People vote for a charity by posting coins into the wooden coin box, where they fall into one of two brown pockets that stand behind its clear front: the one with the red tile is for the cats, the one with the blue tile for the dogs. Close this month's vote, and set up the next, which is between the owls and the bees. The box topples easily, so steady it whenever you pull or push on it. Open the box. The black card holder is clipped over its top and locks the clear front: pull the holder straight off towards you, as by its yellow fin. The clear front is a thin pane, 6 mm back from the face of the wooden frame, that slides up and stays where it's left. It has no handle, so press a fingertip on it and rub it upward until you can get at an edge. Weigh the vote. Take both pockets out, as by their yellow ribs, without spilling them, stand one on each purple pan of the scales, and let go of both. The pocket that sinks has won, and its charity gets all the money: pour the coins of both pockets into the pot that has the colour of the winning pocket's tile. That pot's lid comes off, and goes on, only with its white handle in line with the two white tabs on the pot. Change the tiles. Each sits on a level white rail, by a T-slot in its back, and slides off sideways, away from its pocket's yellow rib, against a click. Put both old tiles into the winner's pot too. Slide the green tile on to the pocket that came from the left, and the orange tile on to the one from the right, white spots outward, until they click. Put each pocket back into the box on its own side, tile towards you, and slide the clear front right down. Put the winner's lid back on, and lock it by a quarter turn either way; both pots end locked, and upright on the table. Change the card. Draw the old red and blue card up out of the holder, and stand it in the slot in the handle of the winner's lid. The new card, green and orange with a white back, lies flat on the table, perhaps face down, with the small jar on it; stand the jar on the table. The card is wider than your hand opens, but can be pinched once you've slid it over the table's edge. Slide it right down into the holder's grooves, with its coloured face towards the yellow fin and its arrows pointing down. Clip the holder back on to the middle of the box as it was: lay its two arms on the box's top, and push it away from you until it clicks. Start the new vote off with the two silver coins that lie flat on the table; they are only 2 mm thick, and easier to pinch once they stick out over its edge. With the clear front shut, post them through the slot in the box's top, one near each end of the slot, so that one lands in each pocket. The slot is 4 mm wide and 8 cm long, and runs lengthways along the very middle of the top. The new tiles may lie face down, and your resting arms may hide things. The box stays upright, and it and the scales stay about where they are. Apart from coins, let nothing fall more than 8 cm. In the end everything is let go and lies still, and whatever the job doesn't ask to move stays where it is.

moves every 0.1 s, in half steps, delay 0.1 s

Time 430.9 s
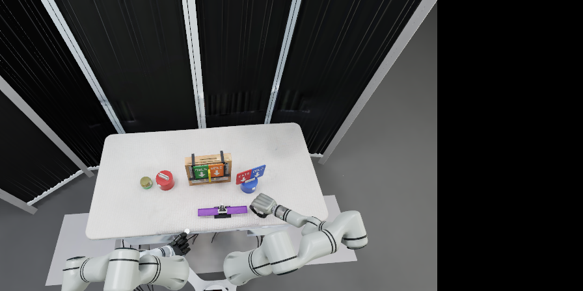C557 R540802349470588464424500565000e602704302 L455808328535501594499600499000e375729276

L502498502
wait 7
L502498502500500498514
L502498500500500498511
L500498500500500500506
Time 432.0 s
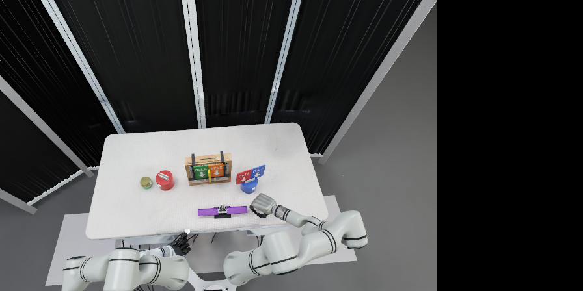C557 R540802349470588464424500565000e602704302 L456808328535501594500600499005e375729277

hold
L502498500
L504498500
L506498500
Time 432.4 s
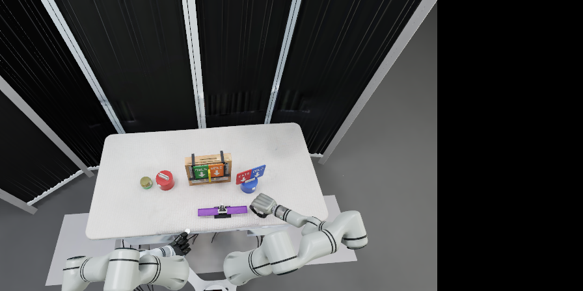C557 R540802349470588464424500565000e602704302 L456808328535501594500600499005e375729277

L508498501
L506498502502500500492
L504498504502500500492
L502498504
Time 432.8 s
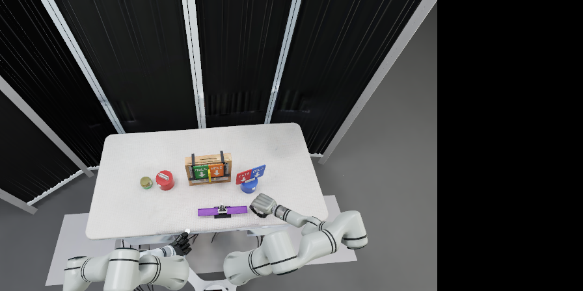C557 R540802349470588464424500565000e602704302 L457808328535500594500600500000e375730277

hold
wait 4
L500490498
L500480496
L500456498
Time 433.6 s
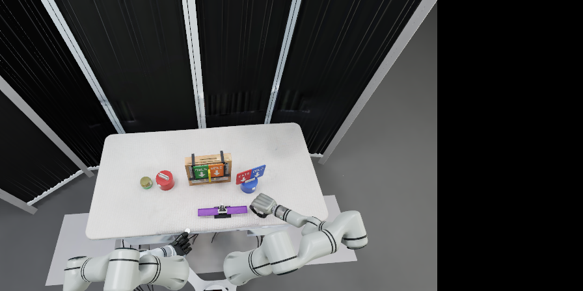C557 R540802349470588464424500565000e602704302 L457806328535500594500600500000e375729277

L498436502
L498458502
L496488500
L496502498
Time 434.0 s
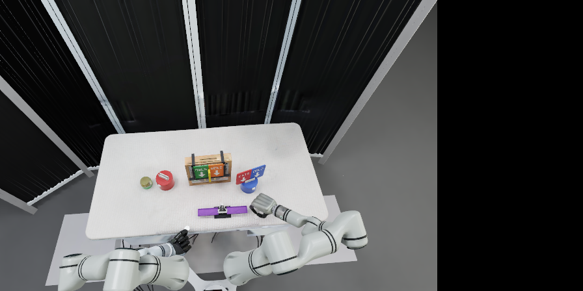C557 R540802349470588464424500565000e602704302 L457798328535500594500600500000e373725278

hold
hold
L493482517506514498500
L485464537514528499500
L474456548520534500500
